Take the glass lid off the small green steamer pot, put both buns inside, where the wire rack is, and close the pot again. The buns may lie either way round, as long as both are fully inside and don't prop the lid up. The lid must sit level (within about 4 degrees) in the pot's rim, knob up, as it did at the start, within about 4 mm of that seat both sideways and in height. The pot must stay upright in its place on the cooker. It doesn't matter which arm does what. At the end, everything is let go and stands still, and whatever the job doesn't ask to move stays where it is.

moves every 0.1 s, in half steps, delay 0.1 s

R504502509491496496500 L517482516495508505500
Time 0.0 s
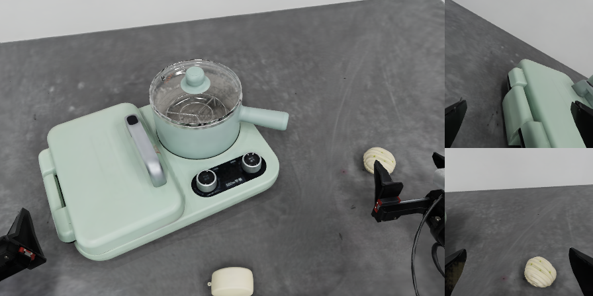C553 R569623339480519596598505520092 L427623310489519598585450519092

R509502518482492490500 L536464532487516512500
R508494522482488490500 L541446539491518516500
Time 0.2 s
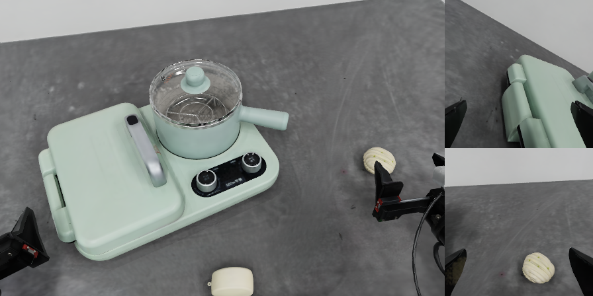C553 R570624340480525595598504520092 L429623312492524597586452519092

R505494524484486491500 L538446542492516519500
R508500522482486490500 L542456545488518518500
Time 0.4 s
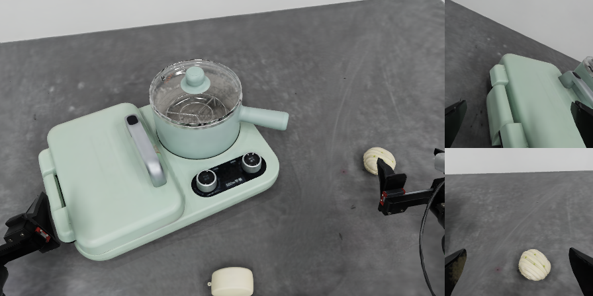C553 R571624342478532592597503523092 L434618315498527596589456514092

R508500522484486489500 L542460543488518518500
R506504520482486488500 L546464544488518518500
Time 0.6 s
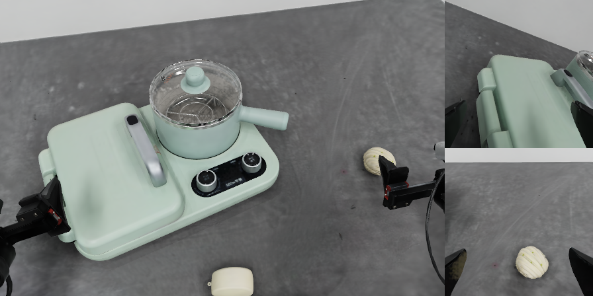C553 R573624344475540588596501527092 L439613321503532595592463509092

R506512520478486487500 L548472546486518518500
R509514518478488489500 L546478544484516517500
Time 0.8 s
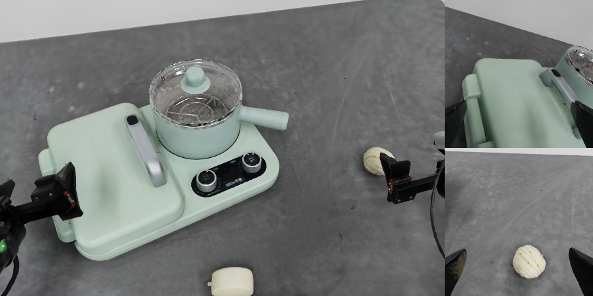C553 R573625346473545585595500530092 L443611324507536593594466506092

R509516516480488490500 L546480546484518517500
R507518514478488489500 L550484547484518519500
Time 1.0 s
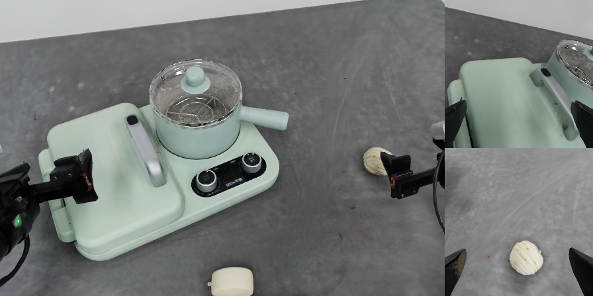C553 R574627348472554580594499534092 L449608329511542590596472501092

R507520514478488489500 L550486545486518518500
R508522512478488489500 L550488545484520517500
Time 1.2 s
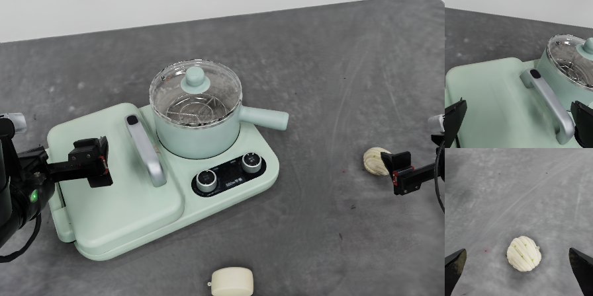C553 R575629349471560574593498538092 L454607334515547587597477496092

R506524511478488489500 L551490549484520517500
R506522509478488489500 L552494545484520517500
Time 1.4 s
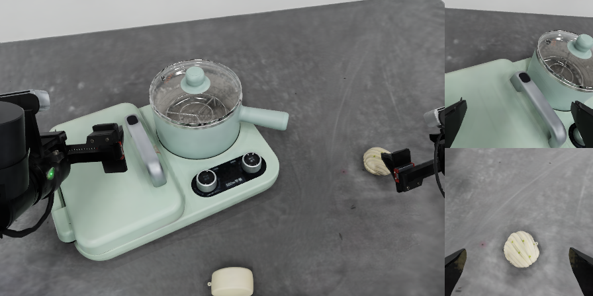C553 R576631351471567569591497541092 L459605339517552584598482492092

R506524509478488489500 L554498544484520517500
R507526507476488487500 L554498548482520517500
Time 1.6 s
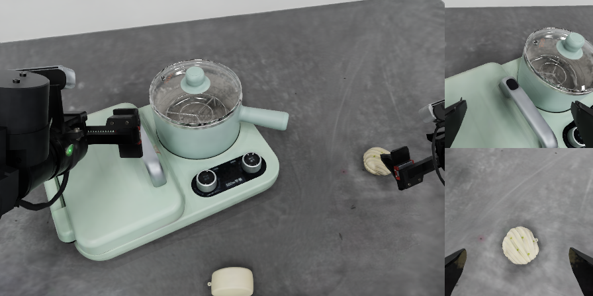C553 R576633352471572563589498545092 L464604343520557580598486486092

R507526506478490487500 L552500545482520517500
R505526505478490489500 L552504543482522517500
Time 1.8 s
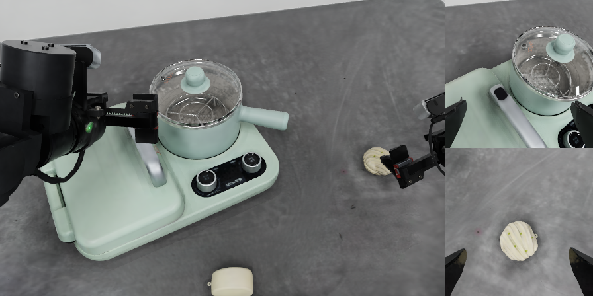C553 R577635352471576558588497547092 L468604347521561577598489482092

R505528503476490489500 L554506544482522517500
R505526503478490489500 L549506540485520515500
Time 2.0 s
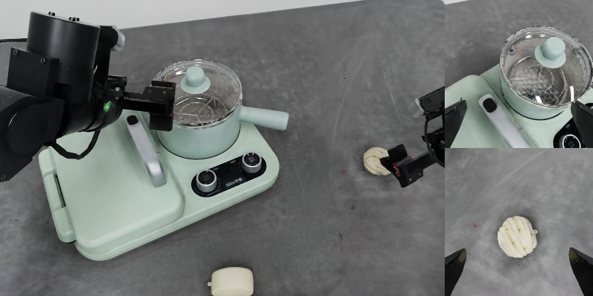C553 R577637353472581552587498550092 L473603352523565572597492476092

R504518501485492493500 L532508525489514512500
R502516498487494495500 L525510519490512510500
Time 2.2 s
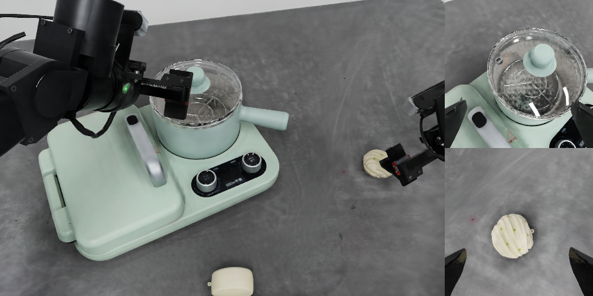C553 R578639354474585546585498553092 L477603356524569568596495471092

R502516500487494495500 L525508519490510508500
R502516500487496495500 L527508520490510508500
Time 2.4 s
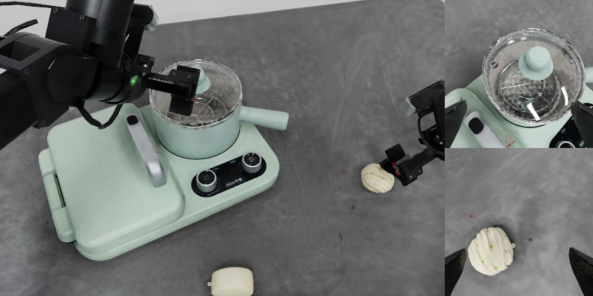C553 R578640354474587542584499554092 L479603357524571566595497469092

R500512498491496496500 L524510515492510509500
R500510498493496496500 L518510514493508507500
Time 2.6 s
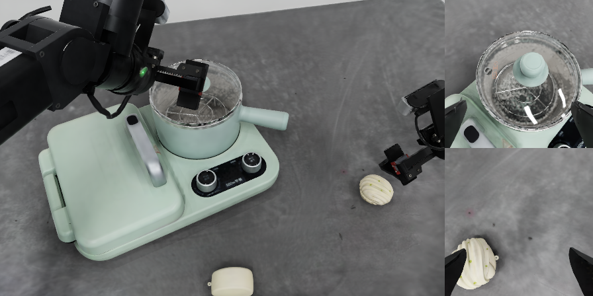C553 R578641354475589539583499556092 L481603359525573563594498466092

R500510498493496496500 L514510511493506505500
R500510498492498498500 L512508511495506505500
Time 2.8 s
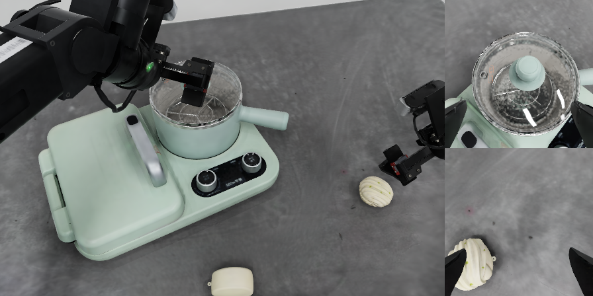C553 R578642354476590537582499557092 L483604361525575561593499464092

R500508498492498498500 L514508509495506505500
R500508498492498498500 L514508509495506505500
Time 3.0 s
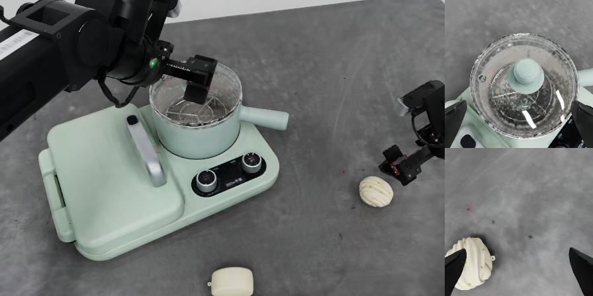C553 R578642354476590536582499557092 L484603362525576561593499463092

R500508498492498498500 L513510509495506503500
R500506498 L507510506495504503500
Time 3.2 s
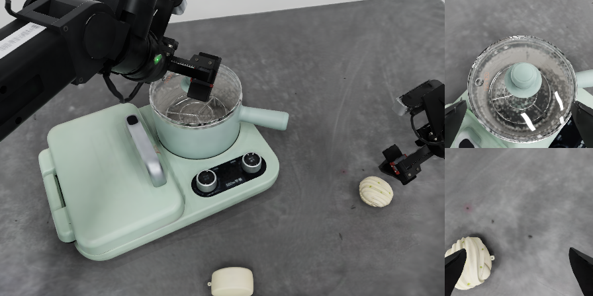C553 R578643354477591534582500558092 L485603363525577559592500461092

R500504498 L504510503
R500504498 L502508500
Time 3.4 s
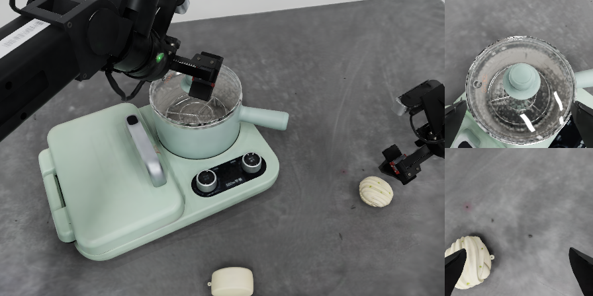C553 R578643354477591533581500558092 L485604363525577559592500461092

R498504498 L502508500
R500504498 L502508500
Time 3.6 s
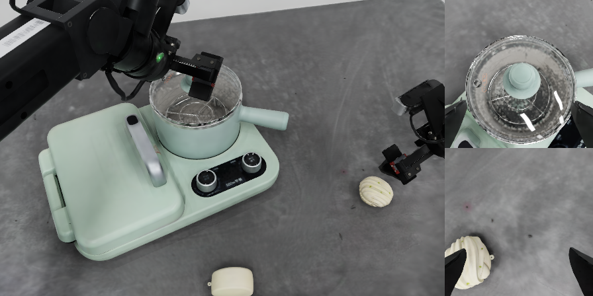C553 R578643354477592533581500558092 L485604363525577558592500461092

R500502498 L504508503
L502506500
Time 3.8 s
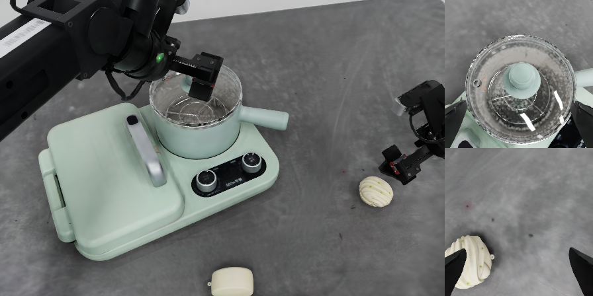C553 R578643354477592532581500558092 L485604363525577558592500461092

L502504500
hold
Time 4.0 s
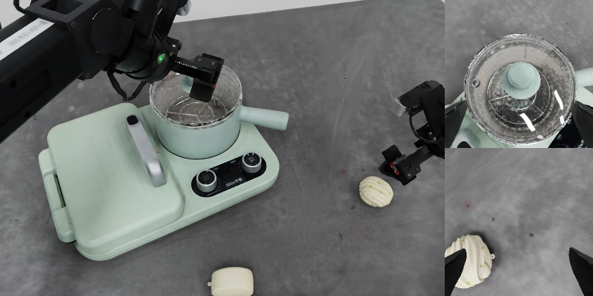C553 R578643354477592532581500558092 L486605363525578558592500460092

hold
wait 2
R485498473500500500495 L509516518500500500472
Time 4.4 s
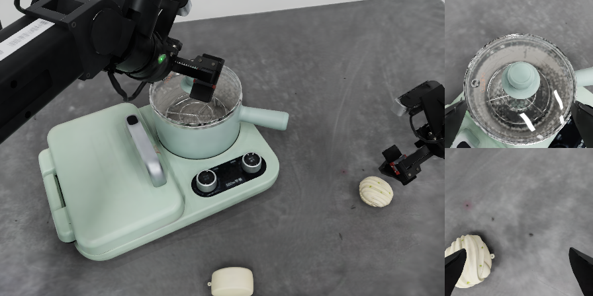C553 R579643354477592532581500558092 L486605363525578558592500460092

R472496445500500500495 L518530534500500500472
R473498450 L516532532500500500483
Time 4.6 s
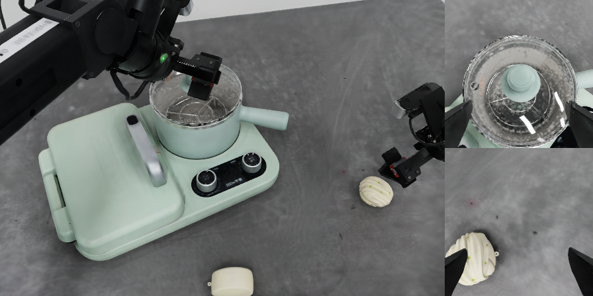C553 R577643351476592532581500559089 L487606365525578558592500460075

R474512456 L518528534
R473522462 L519524538
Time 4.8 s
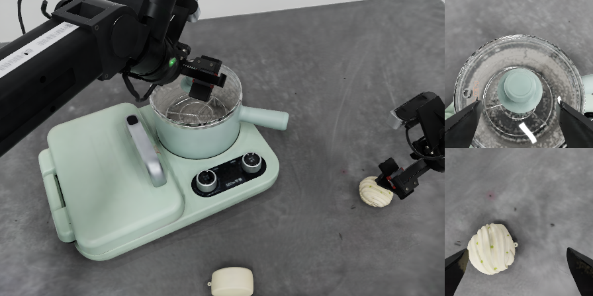C553 R574643346476592532581500559088 L488610368524579557592500460065

R476522469 L518526534
R485522493 L509514518
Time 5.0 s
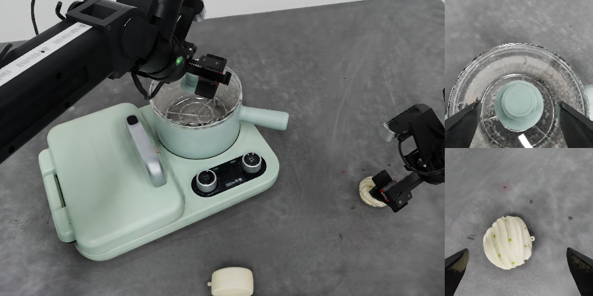C553 R571645342476592531581501559088 L490613371525578557592500460065

R490524508 L504500509
R493524513 L501494504
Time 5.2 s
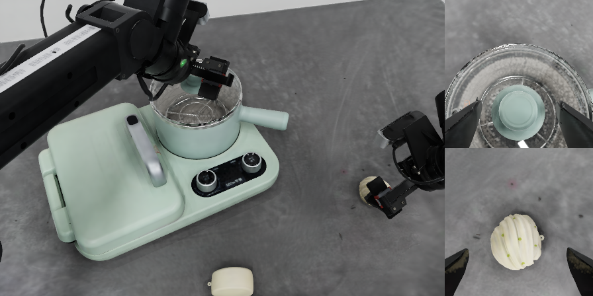C553 R570647341476592531581501559088 L491614372525578557592500460065

R496520511
R496516509
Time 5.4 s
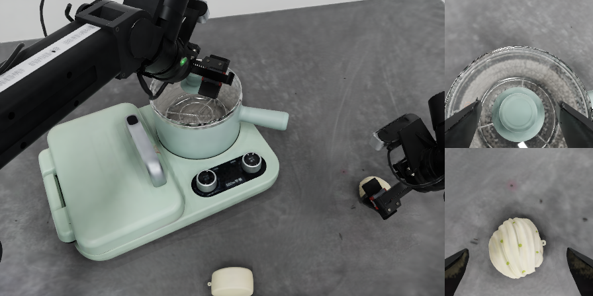C553 R569650342476592531581501559088 L491614372525578557592500460065

R496516509
R496514507
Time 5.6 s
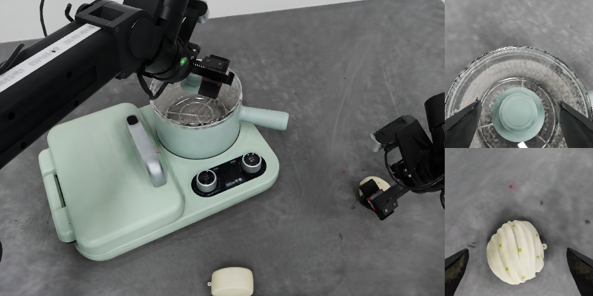C553 R569651343476592531581501559088 L491614372525578557592500460065

R498514508
R498514508
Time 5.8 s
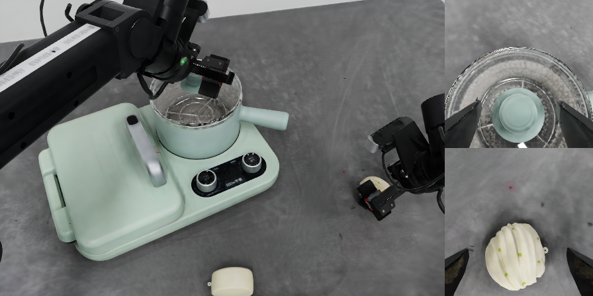C553 R569652343476592531581501559088 L491614373525578558592500460065

R499508506
hold
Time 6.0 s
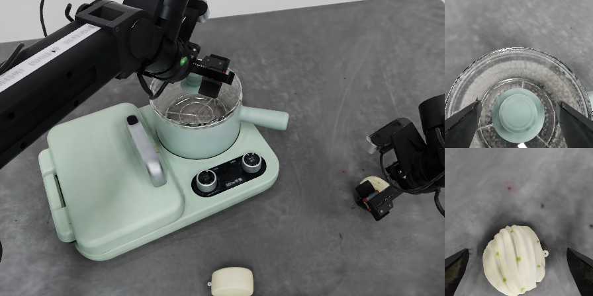C553 R568654344476592531581501559088 L491614373525578558592500460065

hold
hold
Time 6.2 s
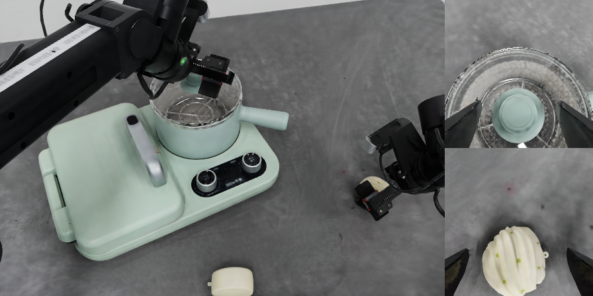C553 R568654344476592531581501559088 L491614373525578558592500460065

R500500500502502500460 L498500502500500500460
R500500500502500500460 L498500502500500500460
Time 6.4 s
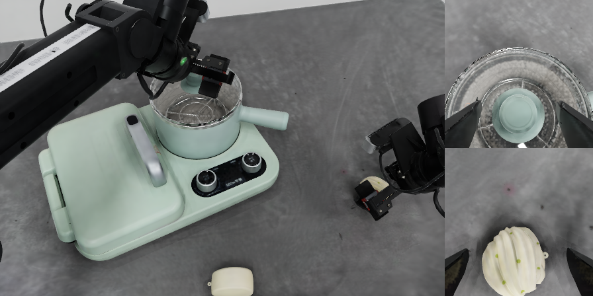C553 R568654344476592532581501558075 L491614373525578558592500460053

R500500500502500500460 L498500502500500500460
R500500500500500500460 L500500500500500500466
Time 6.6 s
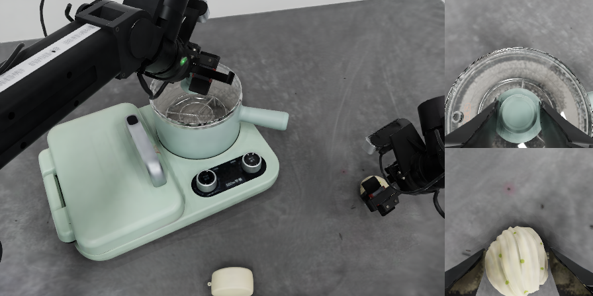C553 R568654344476592532581501558051 L491614373525578558592500460032

R500500500500500500460 L500500500500502500470
R500500500500500500460 L500500500500502500470
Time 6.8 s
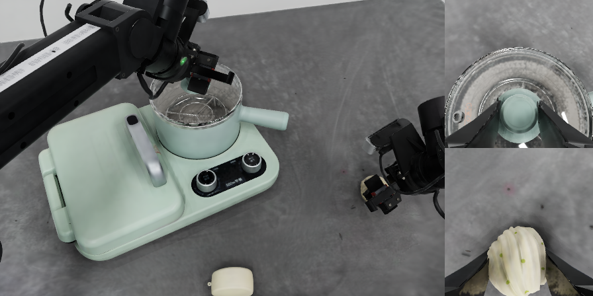C553 R568654344476592532581500558044 L491614373525578558592500460030

R500500500500500500460 L500500500500502500470
R500500500500500500460
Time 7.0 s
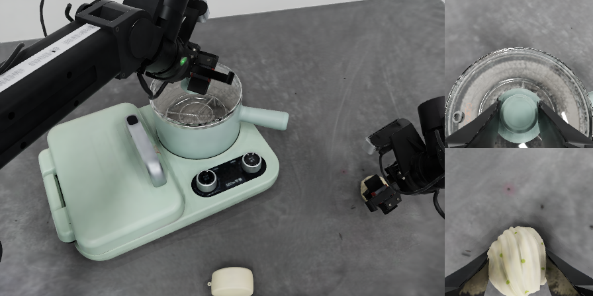C553 R568654344476592532581500558044 L491614373525578558591500460030

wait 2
R489472504 L502498500
R478444508502498500490 L502494500
R471428511 L502492502
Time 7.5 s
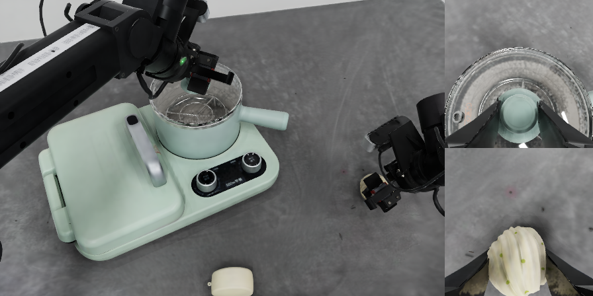C553 R567651345476591533581500559044 L491614373525578557591500459030

R484458501 L502492502
R480462500496498499490 L500486502
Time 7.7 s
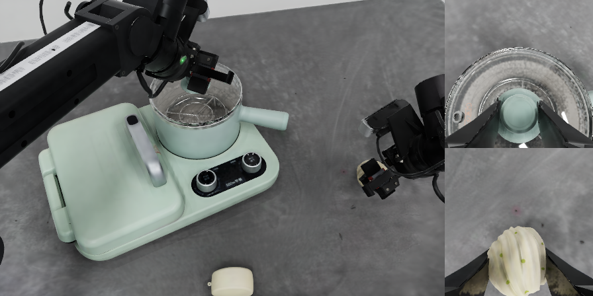C553 R564643346475591534580499559044 L491614373525578557591500459030

R471452504 L500480502
R461434512500496502490 L499474504
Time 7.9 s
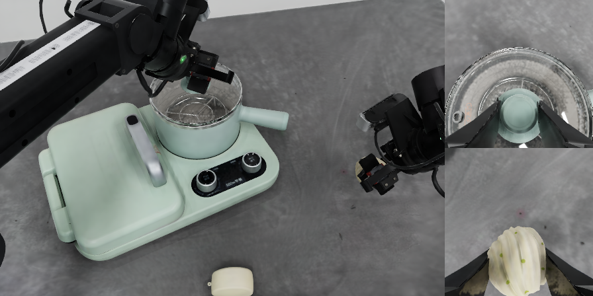C553 R562640347475591533580500560044 L491613372525579556591500459030

R476460505 L499478506
R462456509 L469460500504492499490
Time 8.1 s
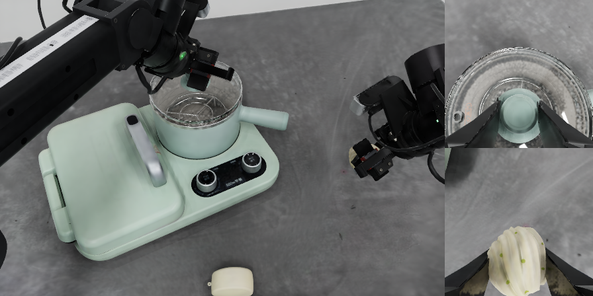C553 R558633349474590534579500562044 L491612373525579556591500459030

R440440516498498500490 L442438494502488498490
R430434525 L422440494504484499490
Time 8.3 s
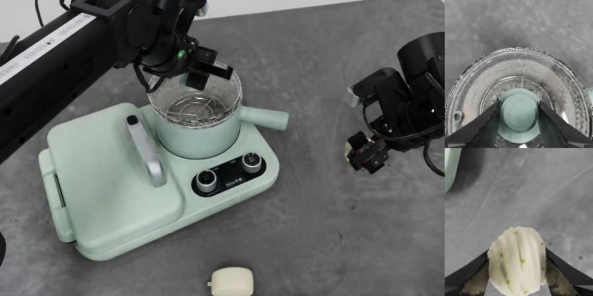C553 R554630349474591533578500562044 L489611372525580555592500460030

R439454520498500500490 L417458498506480499490
R443464517496500499490 L422484494504480499490
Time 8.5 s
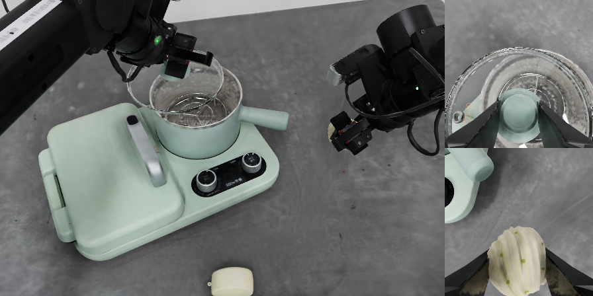C553 R547623352473590534577500563044 L481605371522579557594499465030

R465478511 L449490498504486499490
R463482513500500500490 L451480500506486499490
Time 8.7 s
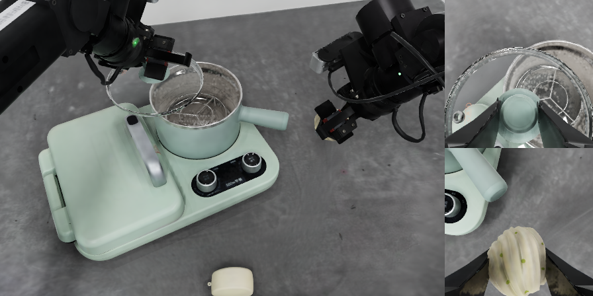C553 R541619354472590533577500564044 L472606370517580557596500471030

R450480516 L443476501509486498490
R434474523500498500490 L425480497506482499490
